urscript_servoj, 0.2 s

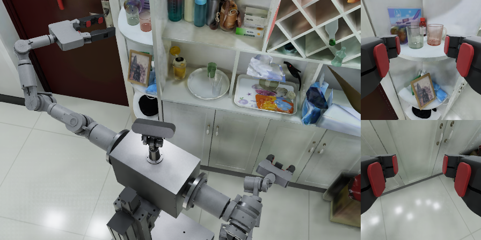R joints 105 -90 71 89 -13 -58 -157, 715 -414 -523, 76 -2 -65, -3 -100 0, 106. L joints -27 -3 -15 -54 48 -78 -125, 611 691 79, 91 -37 -17, -39 -92 -5, 106. Torso joints 566. Base. Head 22 28. Camera -463 -467 1315, 49 32 -81, 54 -84 0
servoj([1.8382, -1.5668, 1.2426, 1.5584, -0.2304, -1.0053, -2.7322]) # right
rq_move(0) # right
servoj([-0.4758, -0.0483, -0.2533, -0.9363, 0.8444, -1.3674, -2.1821]) # left
rq_move(0) # left
set_torso([0.566])
set_base([0.000, 0.000, 0.0000])
set_head([0.3826, 0.4893])

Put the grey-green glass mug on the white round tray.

servoj([-0.4756, -0.0106, -0.2427, -0.9199, 0.8666, -1.3166, -2.1940]) # left
set_base([0.000, 0.000, -0.0001])
set_head([0.3819, 0.4877])
